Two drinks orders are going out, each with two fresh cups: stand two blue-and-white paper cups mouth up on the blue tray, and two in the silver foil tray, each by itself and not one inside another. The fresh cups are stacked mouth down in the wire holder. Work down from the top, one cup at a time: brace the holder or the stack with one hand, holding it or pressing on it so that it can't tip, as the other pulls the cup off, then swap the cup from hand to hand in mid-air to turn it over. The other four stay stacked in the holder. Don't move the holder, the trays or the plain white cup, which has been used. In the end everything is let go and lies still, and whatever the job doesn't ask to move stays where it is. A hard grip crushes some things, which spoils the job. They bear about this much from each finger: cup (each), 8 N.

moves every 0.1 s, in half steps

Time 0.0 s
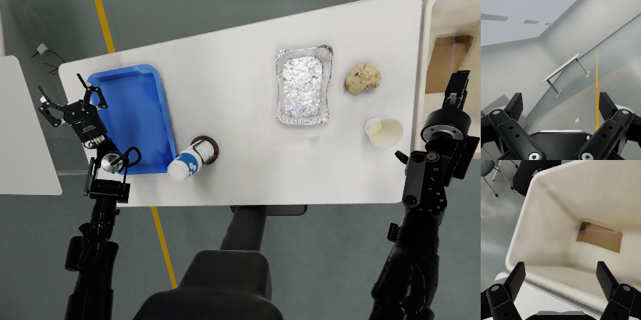C612 R601670248544567560465452580089e553586169 L353627255469485594429439466088e382605148

R482492498498500504500 L504506482498502498500
R464482496495502509500 L510510467495504495500
R424456493488504519500 L521524426489508489500
R388432491483506528500 L529534389484512482500
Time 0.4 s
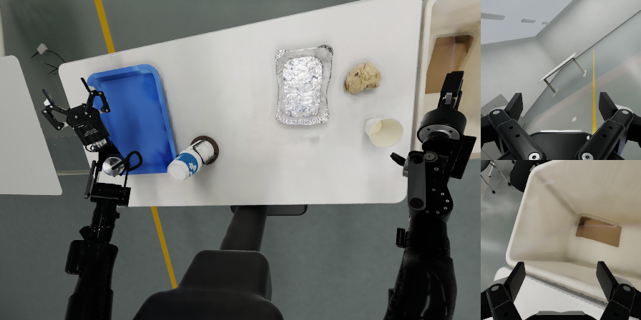C612 R598670247542569558466452581089e557583170 L354628253470487594428439468088e380605145

R349412484477508538500 L540546350479514475500e444520308
R321398479472510545500 L549552323475518471500e453508287
R304388475470510551500 L555556305474520469500
R292382473468510553500 L559554294472520468500
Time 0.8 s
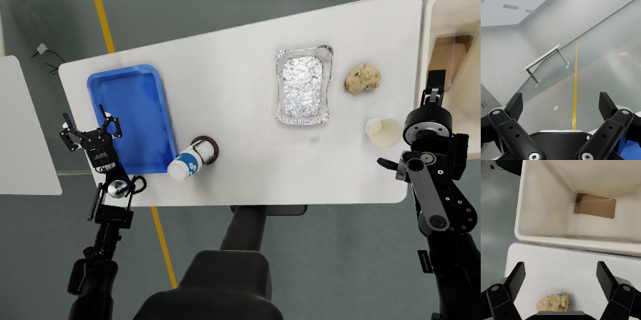C612 R582662246533580550476456587089e565567173 L358635236475498597420444478088e374608124

R284378472467510555500 L562554288472522466500
R280376472465508556500 L564558284470522466500
R278374471465508556500e472396529 L575560291470522464500e494432328
R276374471465508556500e447380538 L588562301468522464500e502428347
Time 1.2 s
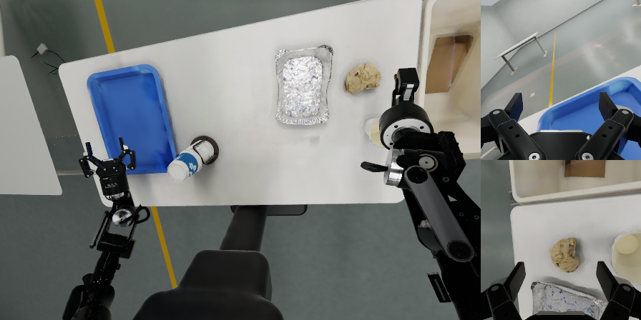C612 R555647243514592536490465593089e565554176 L366643210485513598412454492088e370602100

R275380465467508556500 L615564326468524462500
R274390457469508557500 L639566351467524460500
R273410441473508557500 L664568375467524460500
R275430427479508558500e460428511 L686574391465526458500
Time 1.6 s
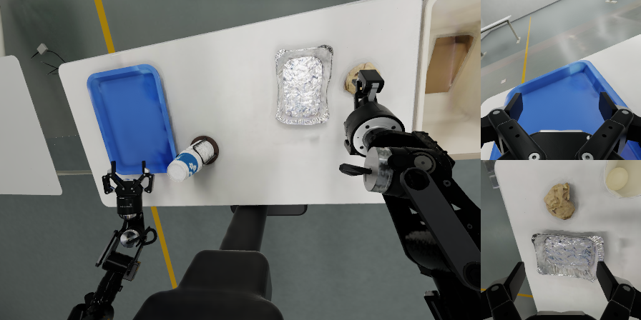C612 R530636239494597524500476597089e559543179 L380651193497526596406467506088e372597088

R277450411483508556500e477450505 L699578403463526457500
R280466399487508557500 L708578410463526457500
R281476391491510555500 L707576418465524458500
R282484385491510555500 L703574421465524460500
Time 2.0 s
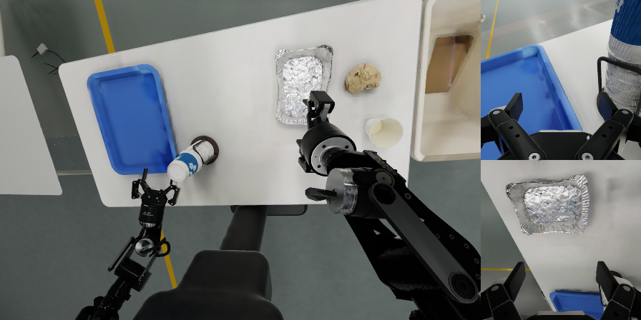C612 R505632228473594520508482598089e557539180 L402660183511539591403484519088e376598084

R280484383493510558500e489524509 L675562434470520466500
R283490377493510556500e482536514 L646550445475516471500
R283492377493510558500 L603534460482512480500
R283492377493510558500 L570522472488508486500
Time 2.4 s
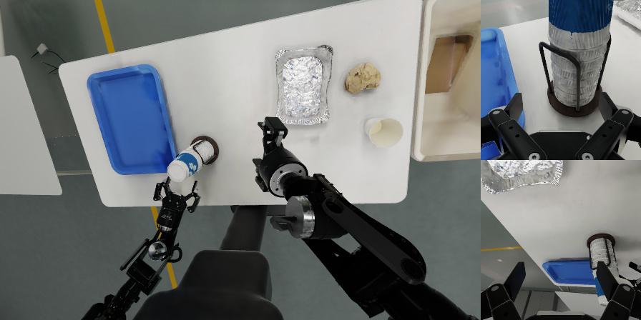C612 R480631216454587519514486598089e555543181 L418665178522546586404497526088e380600083

R283492377493510558500 L545516481493504491500
R283490377493510558500 L528510485495502493500
R289490380493510556500 L517508490
R292490383493512556500 L511506491
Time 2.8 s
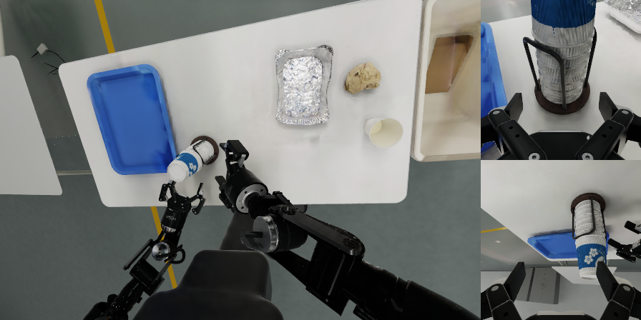C612 R456631202436575519519492598089e549553184 L422667176525547585404500528088e381601083

R325490401492510547500 L505504493
R353490418493510539500 L500504496
R396490441494508530500
R430492461496506520500
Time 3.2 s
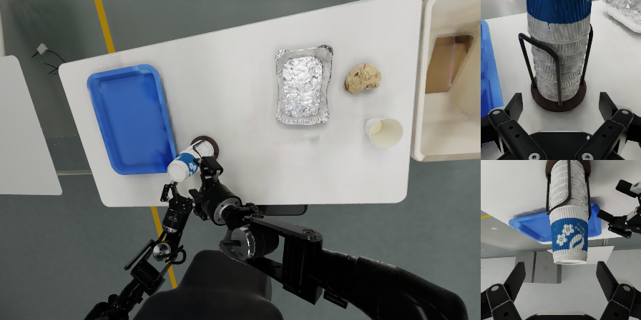C612 R439631192426565519523497597089e542563185 L423667175525547584404501528088e381601083

R456492479499504512500 L496498502
R473494489499504508500 L496498502
R485496494 L496498502
R490496499 L498496504
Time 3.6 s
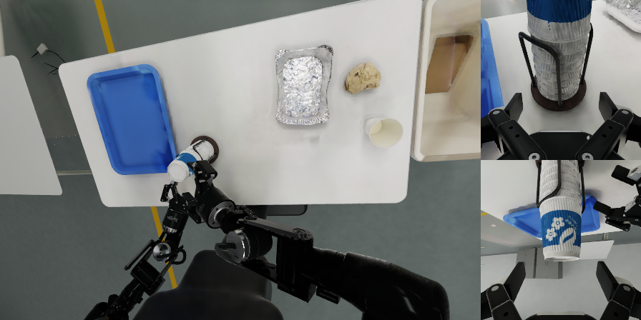C612 R436631190424562520524499597089e540565185 L423668175525547584404501528088e381601083

R494498501 L498498504
L498498502
L498498502
R504500502
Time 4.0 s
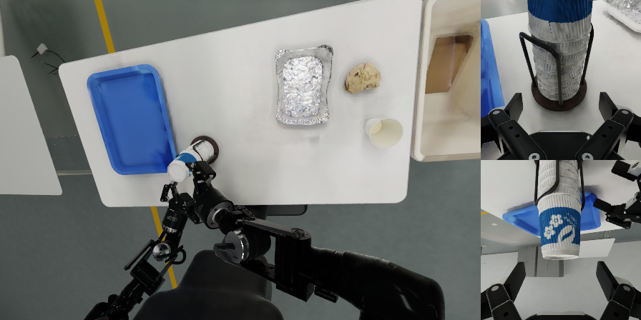C612 R435630190423561520525499597089e539566184 L422667175525547584404501528088e381601083

R504500502
R504500502
R504500502
R504500502
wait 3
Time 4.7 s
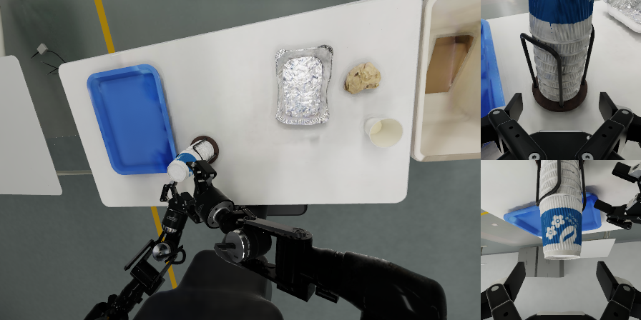C612 R435630190424561521525499597089e539566184 L422667175525547585404501528088e381601083

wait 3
R486510500 L505510513500500500494
R474520501 L507518527500500500494
R453534504 L510524537500500500488
R439548507 L513530544498500500488
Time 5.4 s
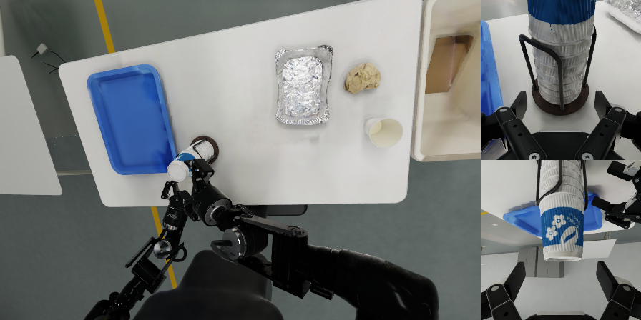C612 R433632191424561521525498597089e537567185 L423668178525547585404500528077e382602085

R439550509 L510524535498500500488
R442548509 L507520525498500500488
R457536505 L504514517498500500488
R470526502 L503510510498500500488
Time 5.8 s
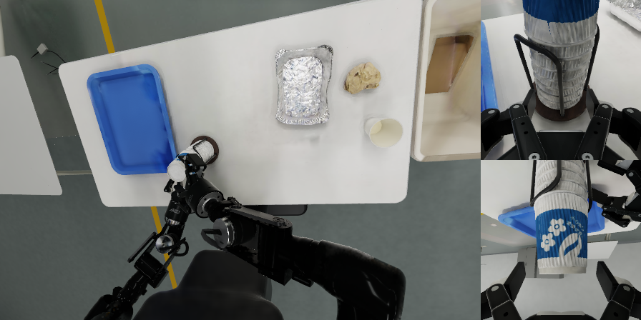C612 R427636193424561521525498597089e531570184 L424670181525547585404500528060e383605087

R480518500 L501506506498500500488
R488512499 L502506504498500500488
R492508497 L502504502498500500488
R494506497 L500502500500500500488
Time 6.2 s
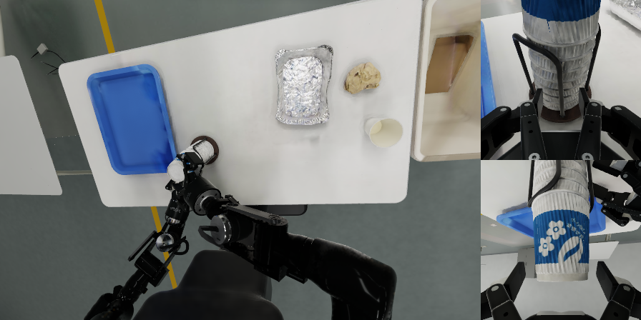C612 R425638193424561521525498597089e529571184 L424671182525548584404500528045e384605088

R496504498 L500502498500500500488
R498504498 L500500498500500500488
L500498498500500500488
L500498498500500500488
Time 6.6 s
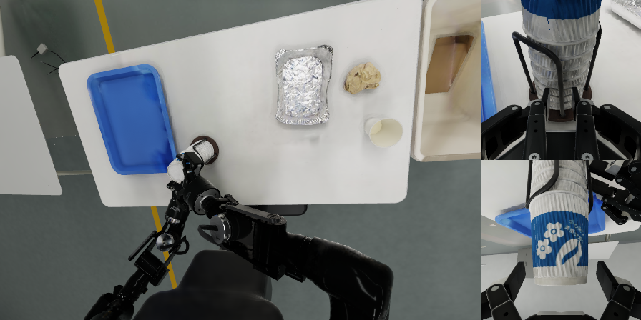C612 R424638193424561521525499597089e528572184 L424671182525548584404500528028e384605088

L500498498500500500488
L500498500500500500488
L500498500500500500489
L500498498500500500491
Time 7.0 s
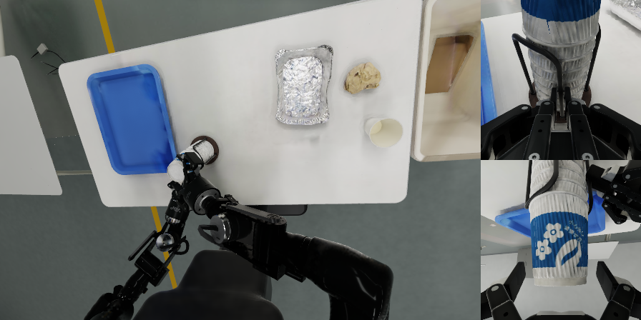C612 R424639192424561520525499597089e528572183 L424671182525548584404500528009e384605088

L500500498500500500493
L500502498500500500495
L498502498500500500495
L498502500500500500495
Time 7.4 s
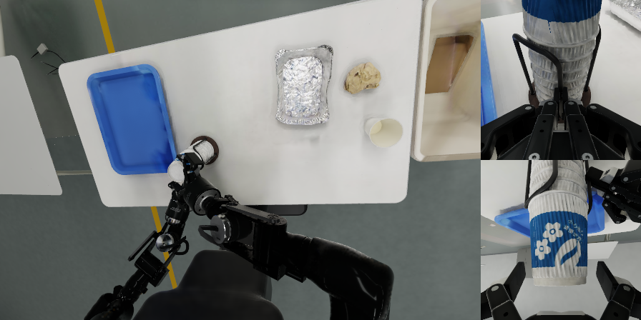C612 R424639192424561520525499597089e528572183 L424671182525547584404501528006e384605088

R502498502500500500471 L498502500500500500495
R502498504500498500471 L498502500500500500504
R502496504500498500481
R500496502
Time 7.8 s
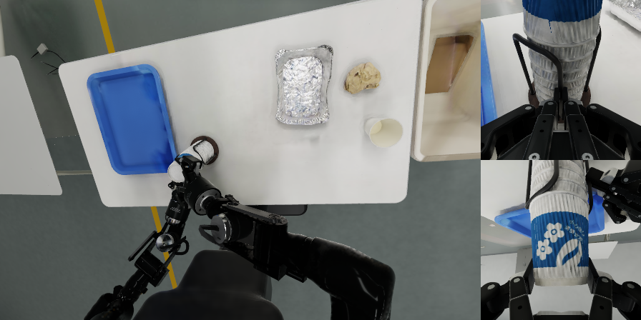C612 R425638192424561520525499597062e528572184 L424671182525547584404501528006e384605088

R500482502
R500470502
R500438502
R498408502
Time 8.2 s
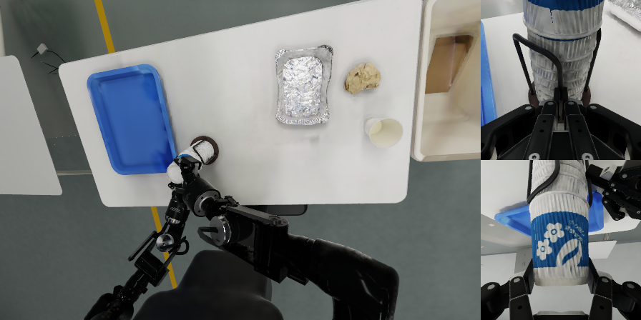C612 R425635192424561519524499597062e529570184 L424671182525547585404501528006e384605088

R498386502e522452515
R498370500e522444515
R498382500
R498396500
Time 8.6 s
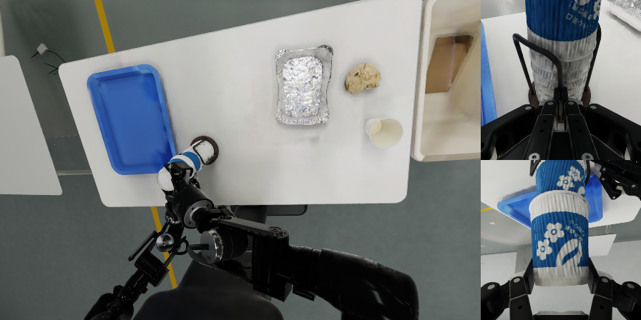C612 R425623193424561520524499597062e531564186 L424671182525547585404501528006e383605088

R498424498
R498448498
R498466500
R498478500
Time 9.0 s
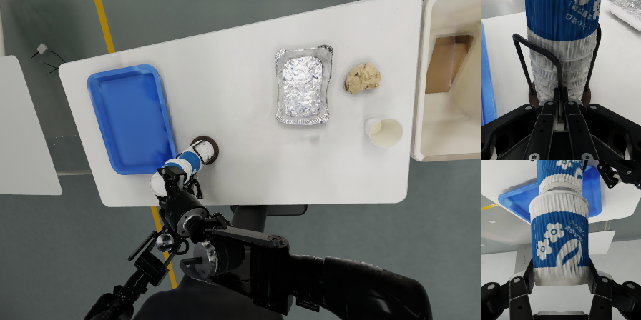C612 R425616192424561519524499597062e532561187 L424671182525547584404501528006e383605088

R498486500
R498492500
R500496502
hold
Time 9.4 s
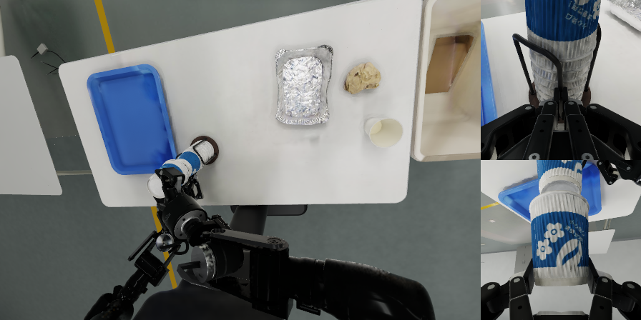C612 R425614192423561519524499597062e533560187 L424671182525547584404501528006e383605088

hold
R500504500
R500506500
R500506500
R500504500
R500504498
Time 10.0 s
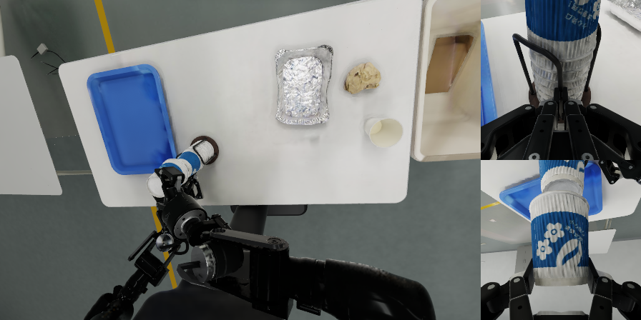C612 R425614193423561520524499597062e533560187 L424671182525547584404501528006e383605088

R500504498
R500504496
R500502498
R500502498
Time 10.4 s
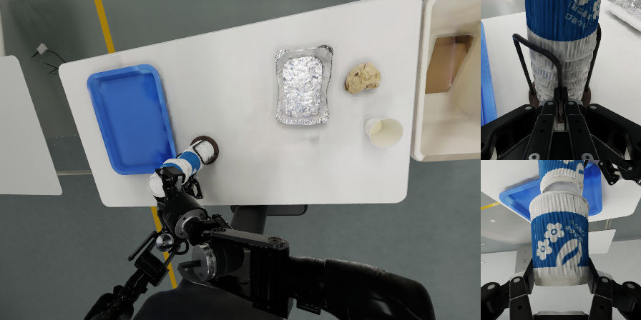C612 R425615193423561520524499597062e533561187 L424671182525547584404501528006e383605088

hold
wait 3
R502496504495506507500 L500500498500500500540
R503494510488512515500 L500500498500500500540
R505488523472524535500 L499480490501500494540
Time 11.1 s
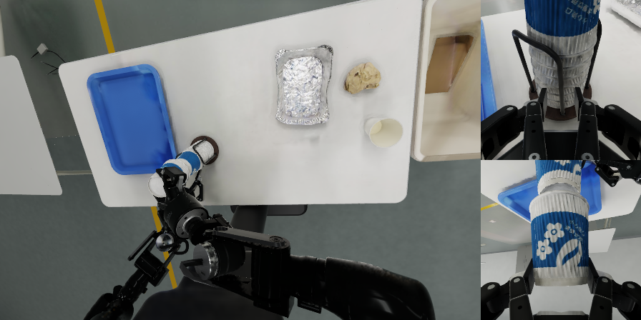C612 R425615192423561519525500597062e533561186 L424672181525548584404500528035e383605088

R510482535458536551500 L496468481501498490540
R512478548443548570500 L497426477498496466539
R517474558434556581500 L497388477495494441525
R522474567429562588500 L499342488491492408509
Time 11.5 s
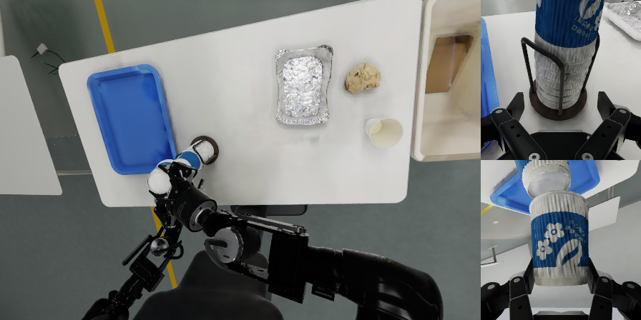C612 R425613195414547521535524590062e540570183 L423667179527547584404508527086e381602085

R527472574424566594500 L502306498488490384500
R531472578424568596500 L504280515486490365500
R535474581422570597500 L505264529485488353500
R538476583420572599500 L503264559486488349500
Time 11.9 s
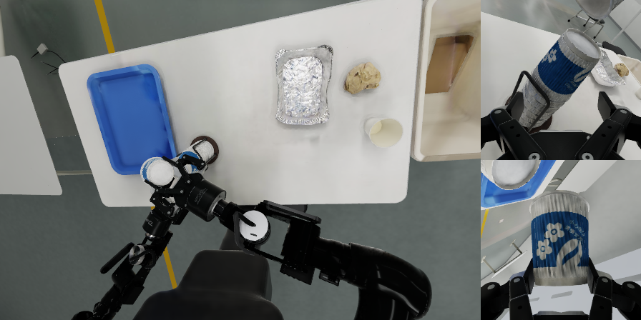C612 R427610202408523532539562568062e545584175 L422649179542537583415549521086e372593082

R539476581420572599500 L500266587486488345500
R541480581420572597500 L496274620486488345500
R541482579422570593500 L491282646488488346500
R538488569434560579500 L497304657490490362500
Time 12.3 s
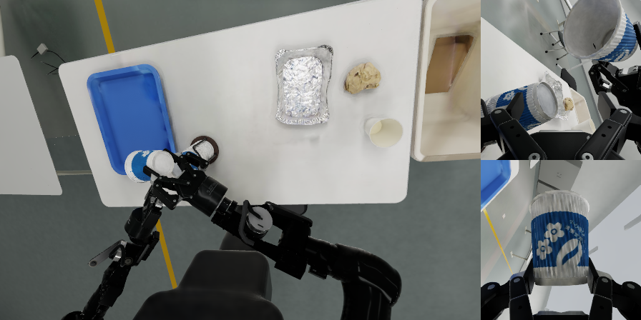C612 R430607211416500554520593531062e542598162 L421627190551516584455589511086e368591086

R533492558446550564500 L507328658492492380500
R527498544460536546500 L523364644497496409500
R521500531474526531500 L535402625499500437500
R516502520484516518500e487506494 L537434597501502462500
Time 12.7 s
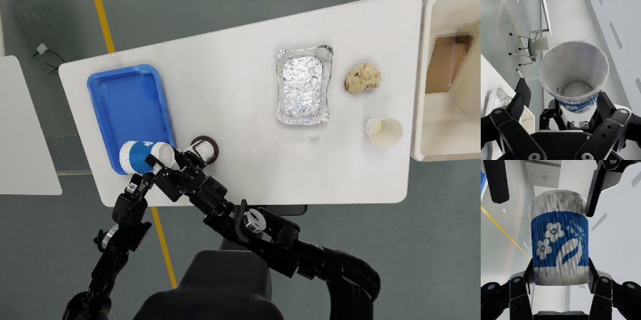C612 R432606215425494566505599514062e537604155 L422613205551499586489599508086e369599095

R510502513489510511500e495498505 L535456577501502476500
R507502509493506507500 L530470552500502484500
R503500504496504503500 L524482535499502490500
R503500504 L517488522501502494500
